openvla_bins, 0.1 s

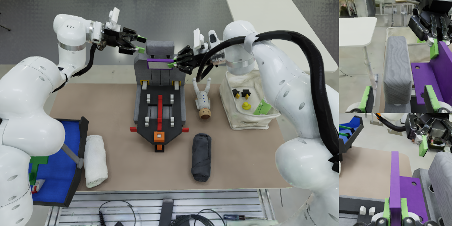R 8 -209 845, -95 12 29, 0 -93 37, 13. L -111 -295 873, 96 16 24, 0 83 -56, 66. Camera 897, 3 -55 -83

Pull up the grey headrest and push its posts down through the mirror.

128 128 128 128 128 128 0 132 128 129 128 128 128 194
